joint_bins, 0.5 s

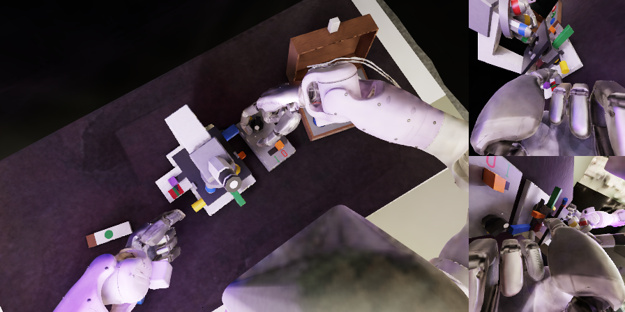R joints 37 -56 48 101 -82 35 -10, 404 -121 122, -31 63 -71, -93 -4 37, 32, tips -57 -74 198, -51 -111 196, -28 -76 100, -9 -79 93, 10 -87 83. L joints 88 -63 -31 112 13 -13 -19, 350 115 95, 3 -97 -26, 6 26 -96, 0, tips -40 92 188, -42 98 188, -23 75 103, -3 77 97, 16 85 87. Camera 247 38 952, 17 -11 -98, -54 -84 0

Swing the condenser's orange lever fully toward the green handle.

141 133 97 127 129 107 123 92 128 128 128 128 128 128 128 128 128 128 128 128 128 128 128 128 128 128 128 128 128 128 0 128 128 128 128 128 128 128 128 128 128 128 128 128 128 128
